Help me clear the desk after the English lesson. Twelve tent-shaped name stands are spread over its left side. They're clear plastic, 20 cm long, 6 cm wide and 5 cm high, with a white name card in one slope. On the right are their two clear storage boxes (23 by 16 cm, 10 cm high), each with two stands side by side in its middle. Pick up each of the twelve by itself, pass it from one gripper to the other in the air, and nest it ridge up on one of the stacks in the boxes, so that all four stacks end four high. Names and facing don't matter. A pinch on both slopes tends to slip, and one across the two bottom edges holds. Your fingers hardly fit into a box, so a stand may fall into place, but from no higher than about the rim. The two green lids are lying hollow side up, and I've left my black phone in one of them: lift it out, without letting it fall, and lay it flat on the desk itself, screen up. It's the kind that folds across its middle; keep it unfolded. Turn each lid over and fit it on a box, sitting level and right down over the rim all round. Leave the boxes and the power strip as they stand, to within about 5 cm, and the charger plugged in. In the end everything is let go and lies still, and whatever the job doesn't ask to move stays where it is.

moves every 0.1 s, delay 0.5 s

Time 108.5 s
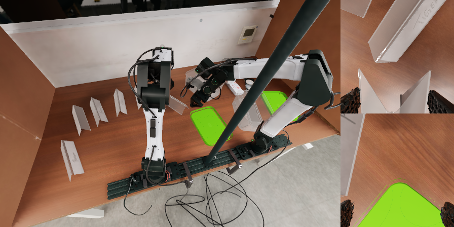C553 R531638372465592520554502584082 L487642389487599504568506573061

R493489488503498504500 L485477490506489501500
R494489491503499504500 L487478492506490501500
R496489493503499504500 L489479492505491501500
R496489494503499504500 L489479492505492501500
R496489494502499504500 L489480492505492501500
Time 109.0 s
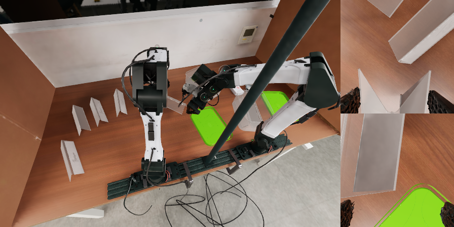C553 R525638362461590519547501588082 L482639384486599503556505583061

R496489494502499504500 L489479492505492501500
R497489495502499504500 L490479493505493501500
R498489497502500504500 L492480494505494501500
R500489499502500504500 L493481495504495501500
R500488500502500504500 L493482496504496502500
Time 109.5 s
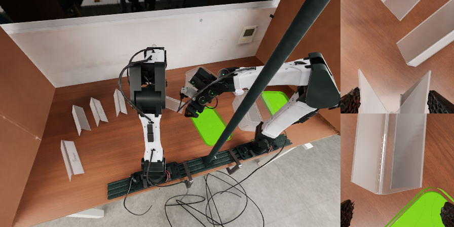C553 R522638358460589520544500590082 L480638382486599503549504587061

R501488501502500503500 L493482497504496502500
R500488501502500503500 L493482498505496501500
R500488501502500503500 L494484499505497501500
R500490500501500503500 L496489500503498501500
R500494500 L499496500
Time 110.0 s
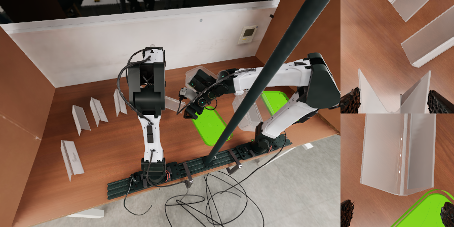C553 R521638356459589519543500590082 L478637381486599503546504588061

R500498500
hold
hold
hold
hold
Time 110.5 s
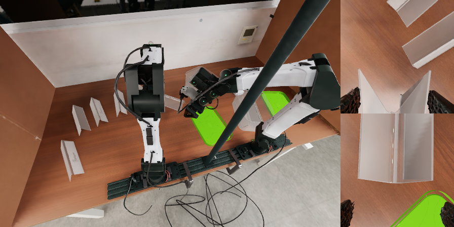C553 R521636357456587521543500590082 L477633380484599506544502590061

hold
hold
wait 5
R494501503
R488501506501501500500
R477502511501501501495
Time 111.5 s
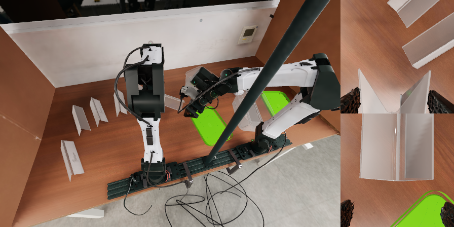C553 R521635357456587521543500590082 L477632380484599506543501590061

R469501514501501501495
R473500512
R476499511
R477498510
R477498510
R480500509
R484500507
R486501506
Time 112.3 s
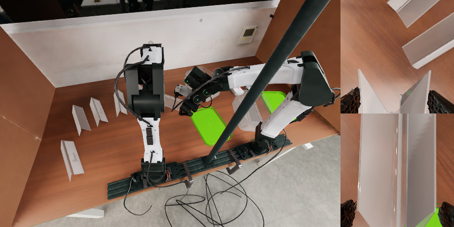C553 R515636360456587521543500590078 L477633380484599506543501590061

R486501506
R486501506
R486501506
R488502505
R491502504500501500495
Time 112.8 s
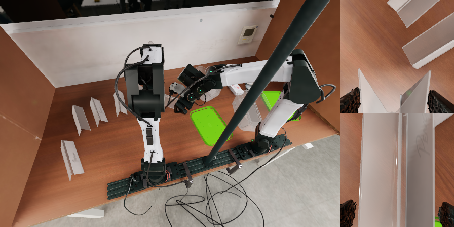C553 R509636362455587521543500590078 L477633380484599506543502590061

R494502503500501499495
R494502503500501499494
R494502503500501499494
R495503502500501499494
R497503501500501499494
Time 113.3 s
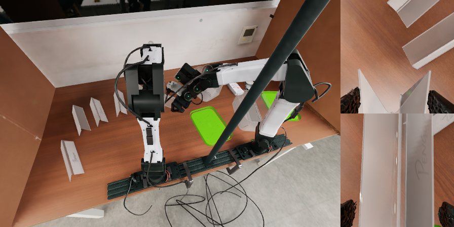C553 R506635364455587522543500590077 L477633380484599506543502590061

R498502501500500500494
R498500500500500500494
R499500500500500500494
R499500501500500500494
R499500501500500500495
